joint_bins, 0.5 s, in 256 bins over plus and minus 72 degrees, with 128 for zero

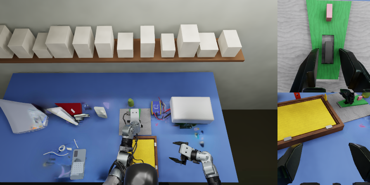R joints -4 -64 -1 -11 38 5 64, 226 -156 94, 26 82 -50, 95 -31 -1, 75. L joints -72 -4 16 37 -21 70 36, 409 57 20, 52 1 -86, 5 -100 2, 31. Camera 49 15 1095, 46 2 -89, 4 -100 -1

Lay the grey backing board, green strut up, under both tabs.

128 128 128 128 128 128 128 234 129 128 127 127 128 128 127 98
